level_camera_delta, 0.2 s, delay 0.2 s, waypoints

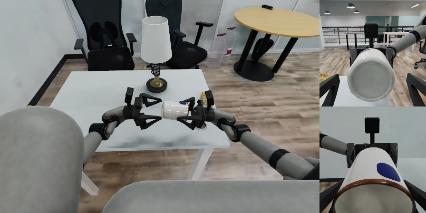R 75 462 417, -99 -17 1, 1 0 100, 75. L -6 446 415, 98 -17 -1, -1 0 -100, 90. Base. Camera 625, 0 72 69, 100 0 0

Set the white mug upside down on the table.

R500501500500500500459 L523505500499497500500 B500500500
